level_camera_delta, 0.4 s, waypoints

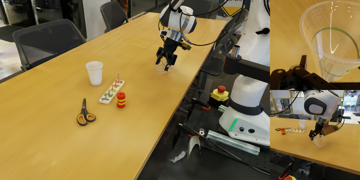R 155 548 1089, -35 92 -19, 48 0 -88, 85. Camera 587, 0 54 84, 100 0 0

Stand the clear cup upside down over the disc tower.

R497480498530500447501
